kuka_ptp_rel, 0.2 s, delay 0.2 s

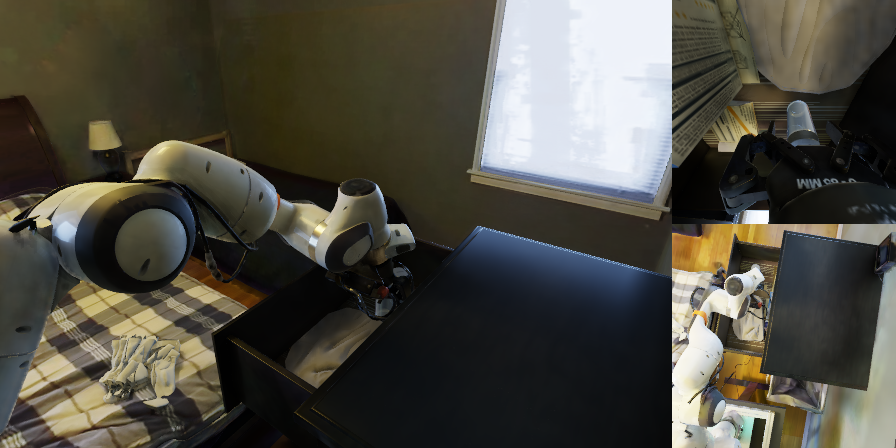R joints 13 39 -17 -88 16 146 -10, 790 -13 -142, 34 -1 -94, 1 100 -1, 88. Camera 108 -400 438, 71 55 -44, 61 -79 -1

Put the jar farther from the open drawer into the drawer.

PTP_REL {A1 1.35, A2 -5.20, A3 -1.37, A4 -1.75, A5 -1.90, A6 -3.38, A7 1.02}
